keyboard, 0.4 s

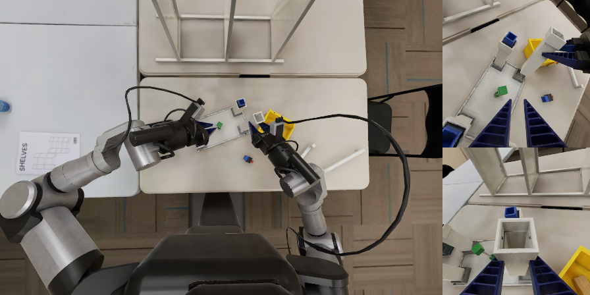R 159 662 119, -43 47 77, 90 25 35, 34. L -6 627 93, 69 66 30, 64 -37 -67, 21. Camera 849, 4 100 2, 100 -4 0

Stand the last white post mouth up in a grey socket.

R> a2 f13 s2 i9 e2 l12 x34 L> a96 f14 s26 k15 q15 j10 x1
